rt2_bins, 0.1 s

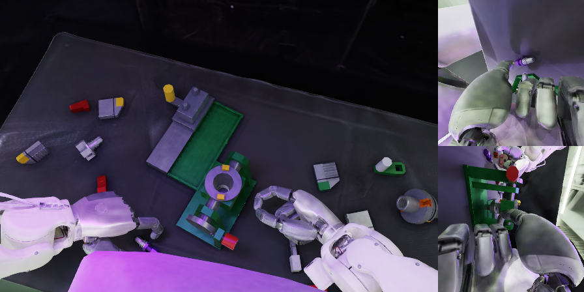R 370 -23 97, -15 97 -19, -76 1 65, 0, tips -35 -93 188, -35 -95 192, -21 -75 99, -2 -79 92, 15 -87 82. L 261 176 38, -17 -42 -89, 92 -39 0, 35, tips -48 75 198, -46 119 199, -20 75 102, 0 77 95, 19 83 84. Camera 187 3 796, 38 9 -92, 24 -97 0

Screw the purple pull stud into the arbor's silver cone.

0 128 128 128 128 128 128 255 128 128 128 128 128 128 128 128 128 128 128 128 128 128 128 127 126 126 128 128 128 178 128 129 128 128 128 128 128 128 128 128 128 128 128 128 128
